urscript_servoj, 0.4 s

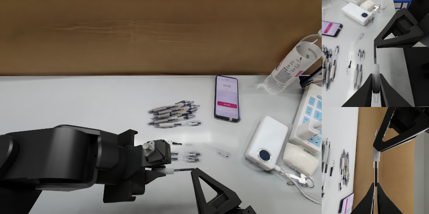R joints -24 24 66 -98 60 -1 35, 431 15 131, 88 47 -1, -2 5 100, 4. L joints 42 -29 -40 75 58 -66 -55, 442 87 136, -2 -75 -67, -100 2 0, 11. Camera 384 106 485, 48 -7 -87, -5 -100 5
servoj([-0.4262, 0.4189, 1.1596, -1.7180, 1.0542, -0.0156, 0.6040]) # right
rq_move(245) # right
servoj([0.7254, -0.5109, -0.6977, 1.3068, 1.0081, -1.1529, -0.9660]) # left
rq_move(227) # left

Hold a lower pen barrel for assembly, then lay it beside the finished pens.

servoj([-0.4252, 0.3949, 1.1599, -1.7064, 1.0527, -0.0295, 0.6046]) # right
rq_move(255) # right
servoj([0.7271, -0.5093, -0.6909, 1.2999, 1.0067, -1.1700, -0.9538]) # left
rq_move(242) # left
